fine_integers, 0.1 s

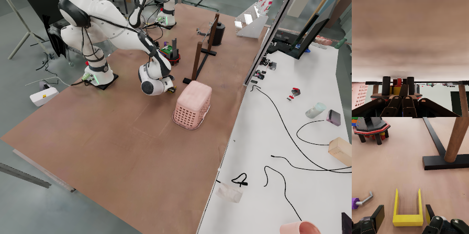R 483 -385 46, -2 77 -64, 100 2 0, 69. L 195 -10 35, 90 -2 -43, 2 100 0, 0. Camera 861 -1149 871, -22 54 -81, 89 44 6
48340,-38500,4553,-16786,-17089,-7899,6950,19455,-966,3545,210,20106,-146,23

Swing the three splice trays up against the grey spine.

48668,-38631,2647,-16742,-17156,-7853,6952,19471,-989,3522,201,20110,-147,0
